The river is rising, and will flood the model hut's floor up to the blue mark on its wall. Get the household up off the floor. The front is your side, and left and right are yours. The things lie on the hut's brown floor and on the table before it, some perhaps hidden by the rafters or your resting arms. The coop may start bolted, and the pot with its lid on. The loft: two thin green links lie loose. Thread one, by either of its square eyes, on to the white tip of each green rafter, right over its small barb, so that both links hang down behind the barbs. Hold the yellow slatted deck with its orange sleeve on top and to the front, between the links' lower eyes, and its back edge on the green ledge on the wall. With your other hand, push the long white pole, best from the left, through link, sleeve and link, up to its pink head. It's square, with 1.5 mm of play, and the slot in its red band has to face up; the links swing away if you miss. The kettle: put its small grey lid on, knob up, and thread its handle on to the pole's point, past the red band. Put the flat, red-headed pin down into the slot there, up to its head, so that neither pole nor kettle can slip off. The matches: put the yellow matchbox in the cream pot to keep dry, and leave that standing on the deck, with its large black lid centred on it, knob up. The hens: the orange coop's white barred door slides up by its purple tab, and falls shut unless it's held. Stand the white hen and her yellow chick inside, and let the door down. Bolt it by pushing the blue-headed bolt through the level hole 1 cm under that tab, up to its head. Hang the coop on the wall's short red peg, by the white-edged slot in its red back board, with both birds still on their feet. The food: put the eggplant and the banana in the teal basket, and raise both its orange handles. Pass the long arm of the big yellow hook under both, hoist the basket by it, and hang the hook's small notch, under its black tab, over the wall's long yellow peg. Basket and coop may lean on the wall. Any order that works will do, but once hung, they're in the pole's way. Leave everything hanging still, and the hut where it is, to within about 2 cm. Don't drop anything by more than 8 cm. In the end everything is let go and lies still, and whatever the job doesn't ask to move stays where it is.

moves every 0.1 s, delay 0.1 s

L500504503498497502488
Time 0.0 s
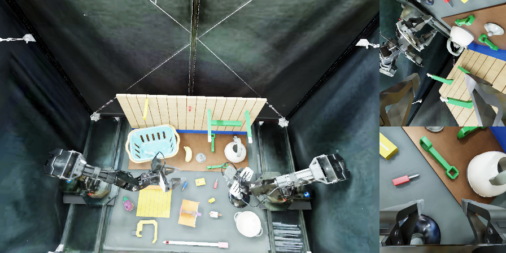C564 R567788317479585548437526427064 L501760315593523530462552577065

L500510507496493503488
L504514512493488505493
L508515516491484505500
L510515518491481506500
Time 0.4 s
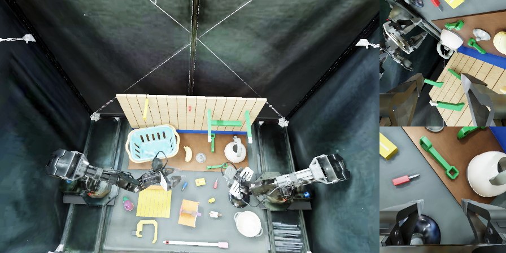C564 R567788317479585548437526427064 L500764317589529536454552572054

L510516518492480506500
L511514518492480505500
L511514519493479505500
L511512518493479505500
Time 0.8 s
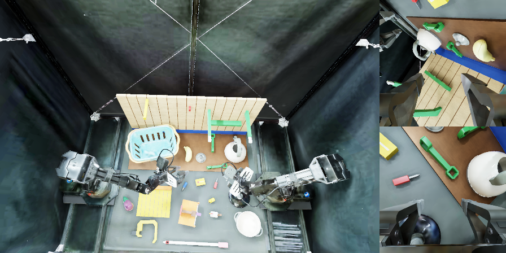C564 R567788317479585548437526427064 L503772324573542554432553551054

L510512518494479505500
L509510517494478505500
L507510518494478505500
L506507517494478505500
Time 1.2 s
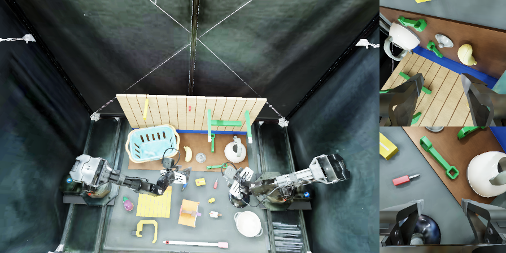C564 R567788317479585548437526427064 L506779330553552567417548528054

L505507516494478505500
L504506514494478506500
L503505512493479506500
L503502510492479505500
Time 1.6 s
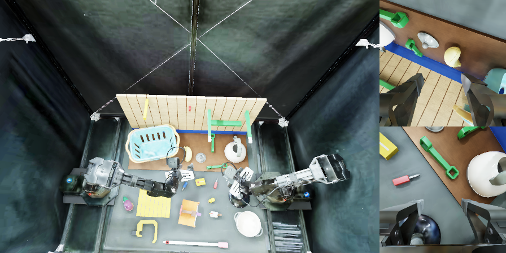C564 R567788317479585548437526427064 L506784334529560575409540503054

L502501509492479505500
L502499507492479505500
L502496507491480505500
L502494507492482504500
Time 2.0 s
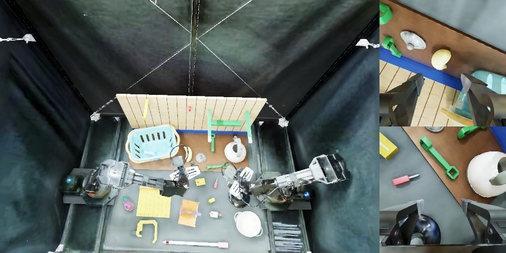C564 R567788317479585548437526427064 L506787335504568573408530476054

L501493508492484502500
L502493509494488500500
L503494510497492499500
L504494510498495499500
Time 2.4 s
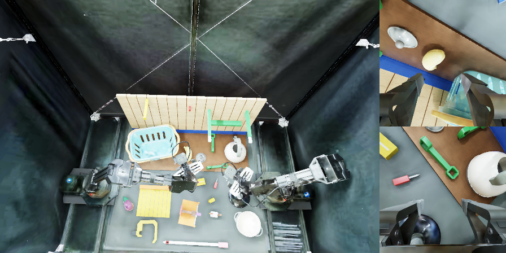C564 R567788317479585548437526427064 L506787337488574567412523458054

L504493508499497498500
L504492506500498498500
L503491504
L504490504500499497500
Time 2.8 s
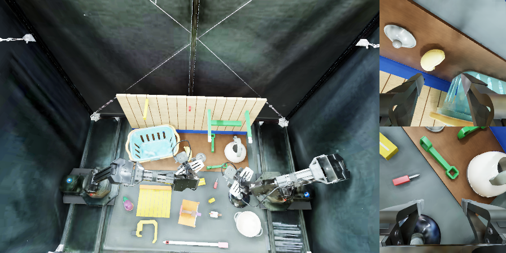C564 R567788317479585548437526427064 L506788338484574565413521455054

L504491504500500497500
L503491504500500497500
L503491503500500497500
L503492503
L502492502
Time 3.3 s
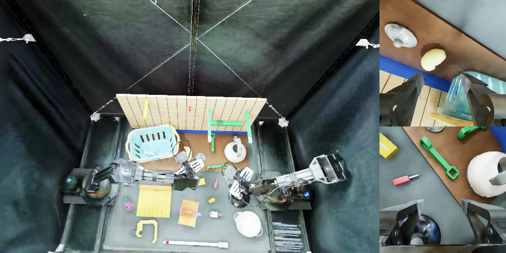C564 R567788317479585548437526427064 L506788339485574565413522455054

L502494501
L501497501
hold
hold
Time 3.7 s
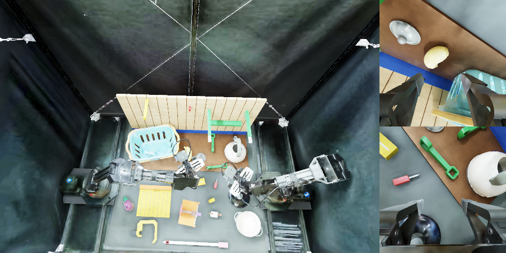C564 R567788317479585548437526427064 L507786339486574565414523455054

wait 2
L503513517
L507539550500499499500
L506552564
L500540546
L498521518
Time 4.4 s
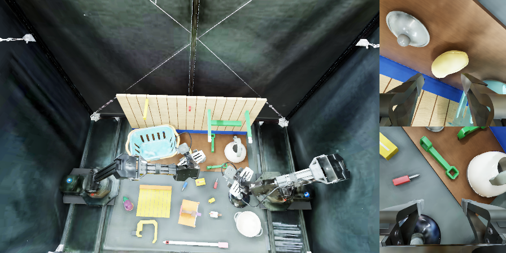C564 R567788317479585548437526427064 L509795354487575565415525454054

L501511498
L501509494
L500509495
L500508495
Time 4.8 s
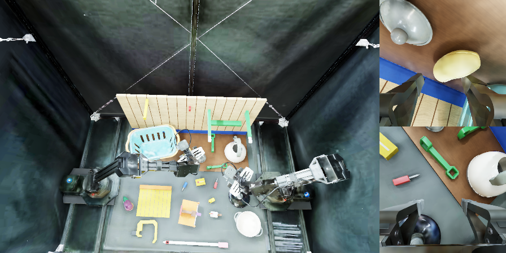C564 R567788317479585548437526427064 L509797357487575565415525454054

L500507497
L500504498
hold
hold
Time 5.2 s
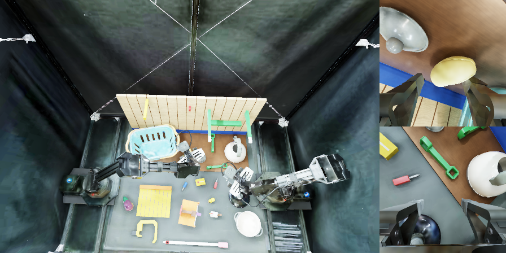C564 R567788317479585548437526427064 L509799356486575565414524454054

L500500499500500499460
L500500499500500499460
L499500500500500500461
L498500500500499500469
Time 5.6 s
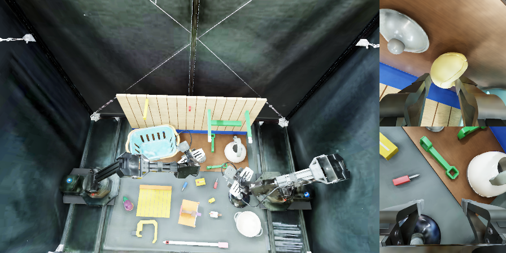C564 R567788317479585548437526427064 L509799356487575565414524455032

L499500500500500500470
L498500500500499500470
L499501500
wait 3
L499494500
L499487500
L499483500
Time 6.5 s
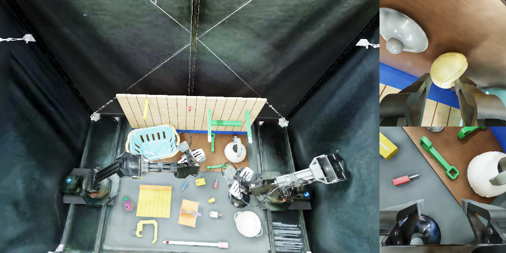C564 R567788317479585548437526427064 L509799356486575565415524454031

L501477500
L508468498500504500490
L514462496500507501490
L517448489500512502490
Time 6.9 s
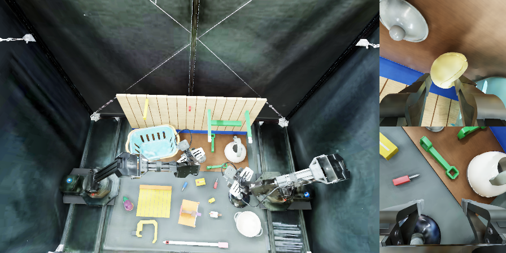C564 R567788317479585548437526427064 L508794356485575565413521455031

L518437482499516504490
L508431477499515503490
L497431474498512502490
L477439478497506500490
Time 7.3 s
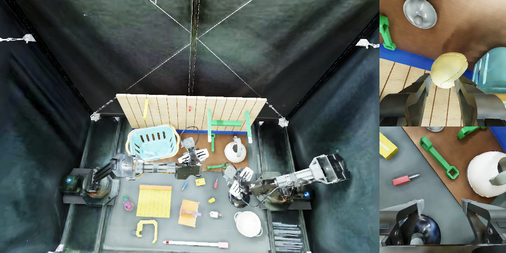C564 R567788317479585548437526427064 L511776349490575566405513471031

L463446482497501498490
L457464491497496498490
L457478497497494498490
L459487499497493498490
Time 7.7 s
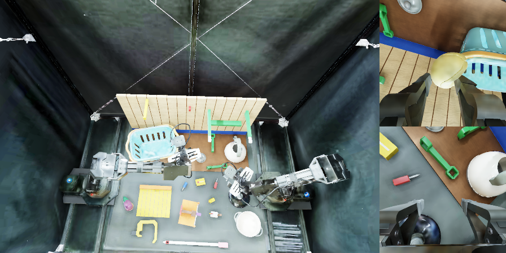C564 R567788317479585548437526427064 L499759344492577563405513471031

L471492501498494499490
L470495505498493499490
L465498506498492500490
L459498507497490500490
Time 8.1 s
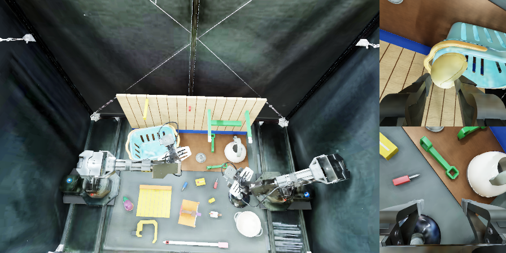C564 R567788317479585548437526427064 L487756343488579560408513464031

L471499507498492500490
L470500507498492501490
L465502507497491501490
L459502509496490501490
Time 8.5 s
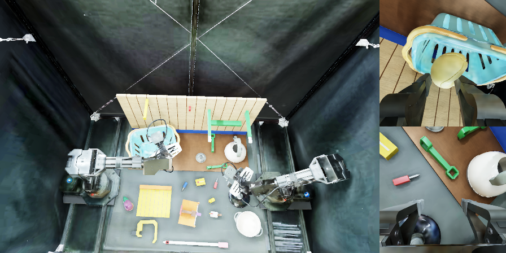C564 R567788317479585548437526427064 L476756345482581556412512455031

L470502508497492501490
L471502508496492502490
L467502508494492503490
L460501511492490504490
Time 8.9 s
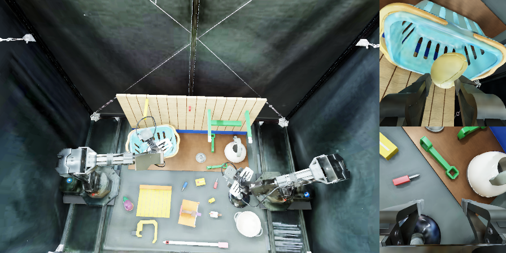C564 R567788317479585548437526427064 L464756347476583551417509446031

L470502509494493504490
L475503512491496505490
L475504515487498506490
L482519517487498504490
